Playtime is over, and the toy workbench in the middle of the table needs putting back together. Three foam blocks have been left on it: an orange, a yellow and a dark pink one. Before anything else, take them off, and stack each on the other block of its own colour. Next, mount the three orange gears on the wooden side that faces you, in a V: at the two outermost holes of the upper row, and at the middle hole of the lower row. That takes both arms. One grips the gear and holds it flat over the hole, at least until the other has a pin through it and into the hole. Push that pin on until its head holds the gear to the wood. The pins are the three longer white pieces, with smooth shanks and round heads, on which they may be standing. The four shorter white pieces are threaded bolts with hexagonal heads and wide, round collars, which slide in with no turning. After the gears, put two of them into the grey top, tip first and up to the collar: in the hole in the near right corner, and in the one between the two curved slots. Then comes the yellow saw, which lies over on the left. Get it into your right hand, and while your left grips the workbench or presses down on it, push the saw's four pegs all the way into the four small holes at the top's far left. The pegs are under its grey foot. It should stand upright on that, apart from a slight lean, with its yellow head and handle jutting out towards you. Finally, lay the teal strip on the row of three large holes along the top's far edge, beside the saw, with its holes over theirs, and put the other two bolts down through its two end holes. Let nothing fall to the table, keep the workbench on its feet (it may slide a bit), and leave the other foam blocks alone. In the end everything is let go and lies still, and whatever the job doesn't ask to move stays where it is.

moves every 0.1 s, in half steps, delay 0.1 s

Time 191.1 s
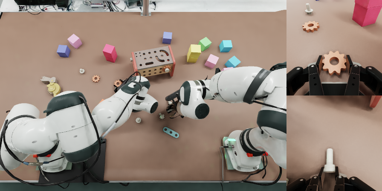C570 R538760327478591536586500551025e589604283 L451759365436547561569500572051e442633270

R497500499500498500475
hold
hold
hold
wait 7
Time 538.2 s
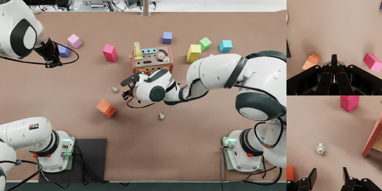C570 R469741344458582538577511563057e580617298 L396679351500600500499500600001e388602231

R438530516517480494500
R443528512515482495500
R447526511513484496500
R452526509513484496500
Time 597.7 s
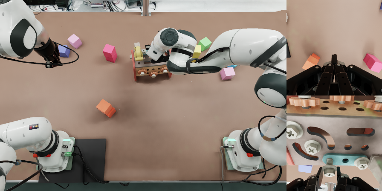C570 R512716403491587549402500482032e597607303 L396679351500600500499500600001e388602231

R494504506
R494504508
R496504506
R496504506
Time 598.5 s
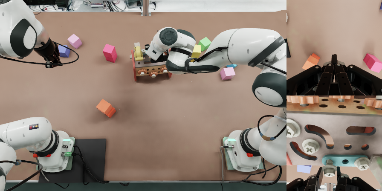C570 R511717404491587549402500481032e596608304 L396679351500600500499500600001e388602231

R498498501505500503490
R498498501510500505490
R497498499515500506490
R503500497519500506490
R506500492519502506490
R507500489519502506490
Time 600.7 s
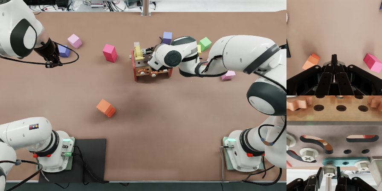C570 R511718403484573567402497481032e592608298 L396679351500600500499500600001e388602232

R504498494
R504498494
R503498495
R503498495
R503498495
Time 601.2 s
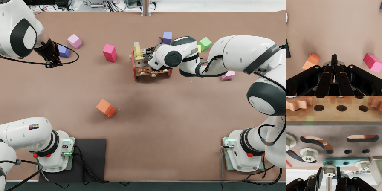C570 R511718403484573567402496481032e592608298 L396679351500600500499500600001e388602232

R503498495
R501498496
hold
hold
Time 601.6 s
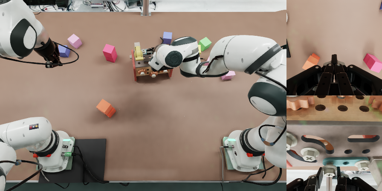C570 R512718402484573566402496481032e592607297 L396679351500600500499500600001e388602232

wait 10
R498500501
R498502501497500499490
R501504502
R501506502
R503510503
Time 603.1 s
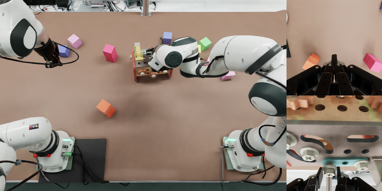C570 R511718402484573566402497481032e592607297 L396679351500600500499500600001e388602232

R503512503
R503516503
R503520503
R503520503
R503520503
R503520503
R503520503
R503520503
R503518503
R501512504
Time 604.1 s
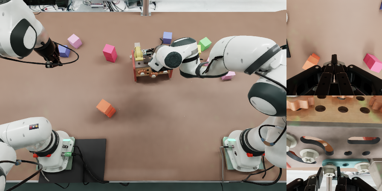C570 R512719402485573566402497481032e592607297 L396679351500600500499500600001e388602232

R500508506
R498502507
R498502507
R499502504
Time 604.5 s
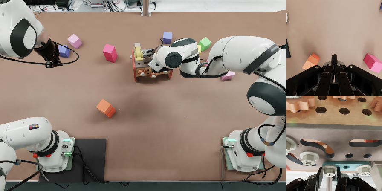C570 R512720402484574566402497480032e592608298 L396679351500600500499500600001e388602232

R499502504
R499500504
R499500504
R499500504
R499500504
R499500504
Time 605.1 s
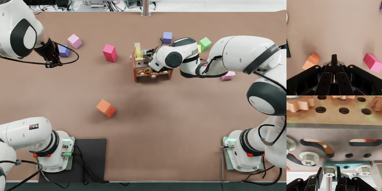C570 R512720402484574565402496481032e592608298 L396679351500600500499500600001e388602232

hold
hold
R500500500499500498515
R500500500499500498515
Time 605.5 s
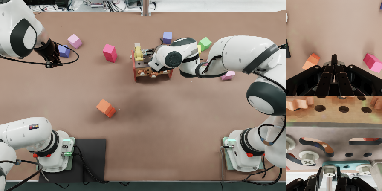C570 R512720402484574566402496481032e592608298 L396679351500600500499500600001e388602232

R500500500499498498515
R500500500499498498508
hold
hold
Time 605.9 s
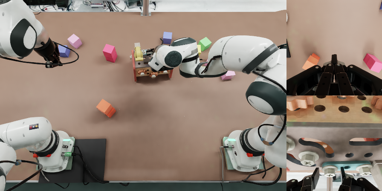C570 R512721403485574565402496481047e591608298 L396679351500600500499500600001e388602232

hold
hold
hold
hold
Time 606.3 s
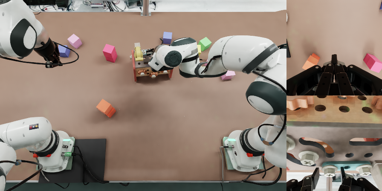C570 R512720402484574565402496481047e592607298 L396679351500600500499500600001e388602232

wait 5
R506466485501502502500
R510434472499506504500
R521418455496518514500
R535412440493528523500
R547430430490536528500
R554450428488542533500
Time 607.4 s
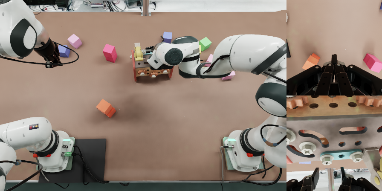C570 R512710399484574565401488490047e597603295 L396679351500600500499500600001e388602232

R554468426486546536500
R551478429486548536500
R548480434487548538500
R547478436489548537500
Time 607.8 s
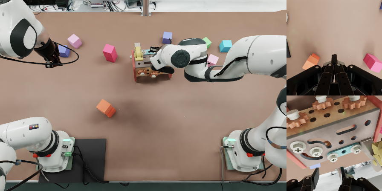C570 R517707392485576564404473510047e604599290 L396679351500600500499500600001e388602232

R547476436489548537500
R547474438489548537500
R547474438491548537514
R547474438491548537514
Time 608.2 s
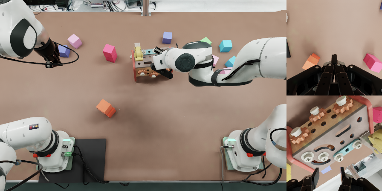C570 R521705385486577563415459532047e610596287 L396679351500600500499500600001e388602232

R547474436491548537513
R545474437491548537500
R545474437491548537500
R545474437491548537500
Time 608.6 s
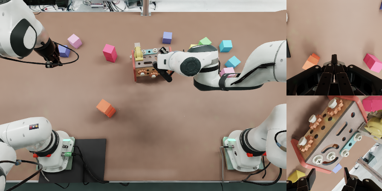C570 R526703378488578562432448552061e617593283 L396679351500600500499500600001e388602232

R545474437491548537500
R544474435490550539500
R542476436490550539500
R540476436490550539500
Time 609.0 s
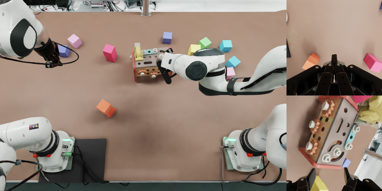C570 R531701371489579561458441569061e625591279 L396679351500600500499500600001e388602232

R535480440491550537500
R528482445491550537500e551496462
R517488450491550537500e536496467
R510492459491550537500
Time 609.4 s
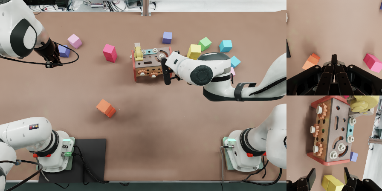C570 R533699363490580559486440579061e630591276 L396679351500600500499500600001e388602232

R501496472493550536500
R495500478493552536500
R487502481493552536500
R482506485493552536500
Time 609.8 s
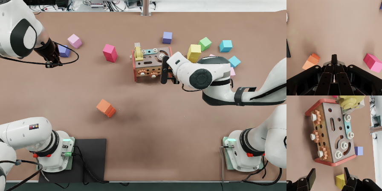C570 R532699360490581558510443581061e631591274 L396679351500600500499500600001e388602232

R477508488493552536500
R472512492492552534500
R469512495494552533500
R465514497494552533500
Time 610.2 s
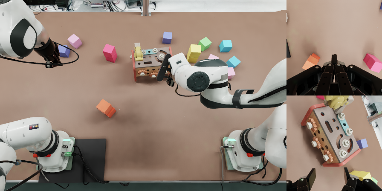C570 R530700357490582557538450578061e629591274 L396679351500600500499500600001e388602232

R463514497494554533500
R463514497494554533500
R463514497493554532500
R463512497493552532500
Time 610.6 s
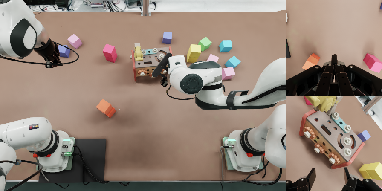C570 R525703355491582556563461567061e625591276 L396679351500600500499500600001e388602232

R463512497493552532500
R463512495494554533500
R463512495494554533500
R462512493496554533500
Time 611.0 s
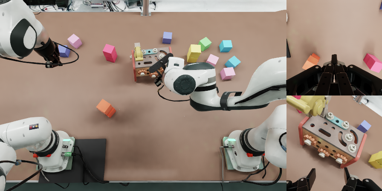C570 R521705353492583555582474551061e620592277 L396679351500600500499500600001e388602232

R465512495495550529500
R467510496496546527500
R470508497497540522500
R473506496499538521500
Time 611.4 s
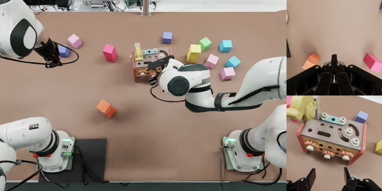C570 R516707352493584554595489530061e616593278 L396679351500600500499500600001e388602232

R475506495498536520500
R475506493498534520500
R477504495499530517500
R482502497500522513500
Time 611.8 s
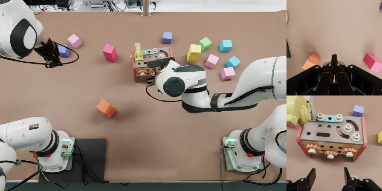C570 R514708351493584553598496518061e614593279 L396679351500600500499500600001e388602232

R487500498501516508500
R492498501502512506500
R492498501501510504500
R494498500501508504500
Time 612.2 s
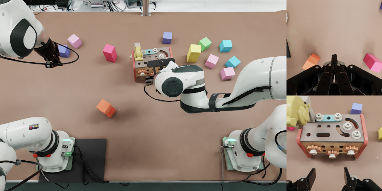C570 R513708351493585553599499514061e613594279 L396679351500600500499500600001e388602232

R493498498501508504500
R494498500501506504500
R496500501
R499500504
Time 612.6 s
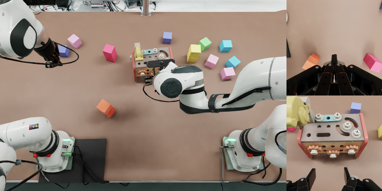C570 R512708350494584553599501511061e613594279 L396679351500600500499500600001e388602232

R502500506
R502500506
hold
hold
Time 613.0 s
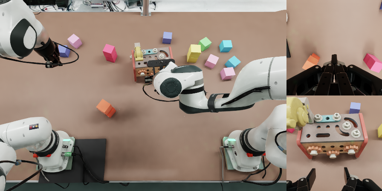C570 R512708351494584553600501510061e612594279 L396679351500600500499500600001e388602232

hold
hold
R514522510497498499460
R531546519495500497460
R546570525493498498460
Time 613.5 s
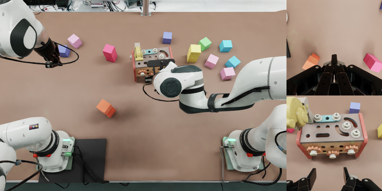C570 R513709352495585553600501509043e612594280 L396679351500600500499500600001e388602232

R541564522493498498460
R545568523492498501473
R548566524492498501484
R551568528492498501500
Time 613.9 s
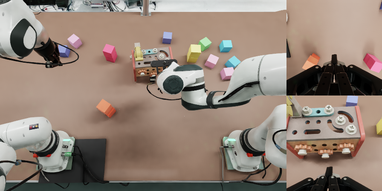C570 R518718355496586550600500509002e609595283 L396679351500600500499500600001e388602232

R540552521492498501500
R536546520494498500500
R529538518494496500500
R529536518494494500500
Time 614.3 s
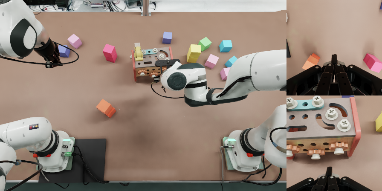C570 R523727358497588547600499507001e607596286 L396679351500600500499500600001e388602232

R527534519494494502500
R524526515496494501500
R519520515496494499500
R515514514497494499500
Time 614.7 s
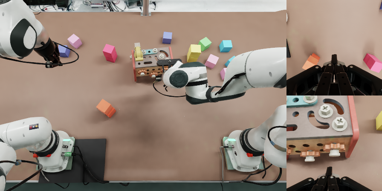C570 R526731361497589546600500507001e605598288 L396679351500600500499500600001e388602232

R511510515498494501500
R510510518498494501500
R509510522498494501500
R507508523498494501500
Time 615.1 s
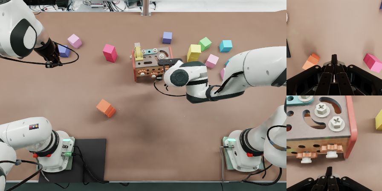C570 R528733362497589545600500507001e604598289 L396679351500600500499500600001e388602232

R504506518498492501500
R502504514498492501500
R501502510500492500500
R502500508500494500500
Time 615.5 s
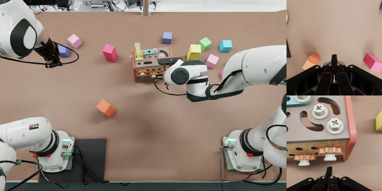C570 R528734364497589545600500507001e604599290 L396679351500600500499500600001e388602232

R502500508500494500500
R502500508500494500500
R502500506
R503500503
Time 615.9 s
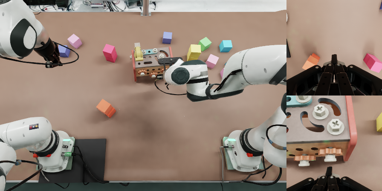C570 R528734365496589545600500508001e604599290 L396679351500600500499500600001e388602232

hold
R499500496
R498500494
R498500494
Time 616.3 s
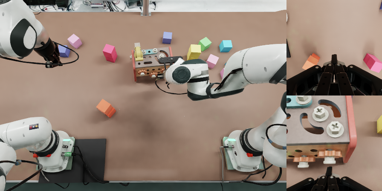C570 R528734365495589545600500510001e604599291 L396679351500600500499500600001e388602232

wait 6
R503502501
R503502503
R502504508
R503504510
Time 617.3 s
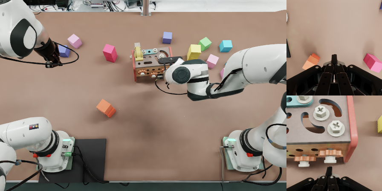C570 R528734365495589545600500510001e604599291 L396679351500600500499500600001e388602232

R501504508
R498504507
R496502506
R496502506
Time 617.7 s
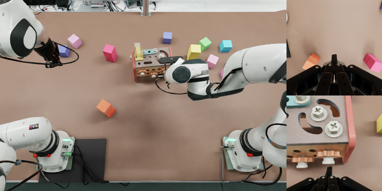C570 R529734366496590544600500509001e604599291 L396679351500600500499500600001e388602232

R494502508
R495502510
R493502511
R493502511
R493500511
R492498509
R494496508
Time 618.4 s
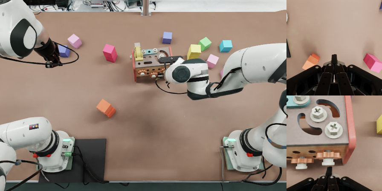C570 R529735367496589544600500509001e604599291 L396679351500600500499500600001e388602232

R494496508
R494496508
R494494508
R494494506
